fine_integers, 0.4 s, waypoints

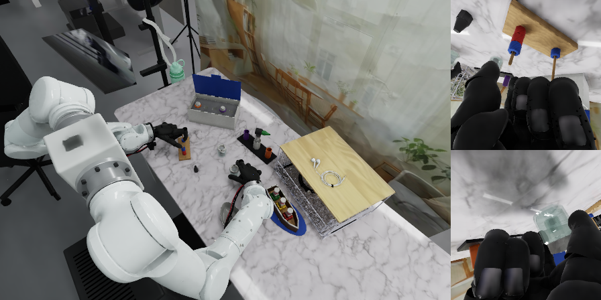R 423 -10 46, -32 81 -49, -93 -37 0, 40, tips -4 -116 196, 15 -158 195, 11 -119 114, 15 -111 103, 21 -115 96. L 310 236 99, 30 -57 -77, 89 47 0, 27, tips -28 137 200, -21 163 200, -11 118 119, -7 114 105, 2 117 92. Camera 42 -428 964, 37 47 -80, 79 -61 0
42333,-1031,4563,-19091,12907,11220,3980,-431,-11634,19564,1485,-15838,19462,1061,-11912,11354,1487,-11087,10294,2078,-11466,9613,31021,23621,9944,12947,21432,-4715,2682,-2788,13728,20044,-2054,16291,19994,-1117,11803,11893,-718,11439,10523,195,11722,9211

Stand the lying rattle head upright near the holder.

42457,-951,4094,-19166,12834,11208,0,-452,-11653,19562,1464,-15883,19493,1059,-11912,11353,1469,-11096,10278,2074,-11468,9608,31068,23641,9909,12938,21389,-4702,3023,-2722,13768,20029,-2011,16221,19969,-1118,11804,11892,-719,11440,10522,188,11730,9201
